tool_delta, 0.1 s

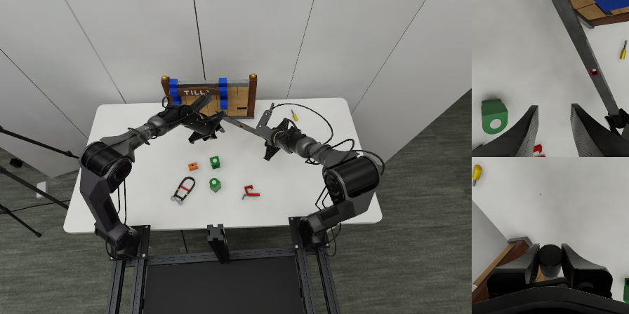R 132 817 516, -12 83 54, -46 43 -77, 26. L -71 780 522, 45 85 27, 77 -52 36, 32. Camera 936, 0 88 47, 100 0 0

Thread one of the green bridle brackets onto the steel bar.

R530434518521488466474 L506472498510497542507
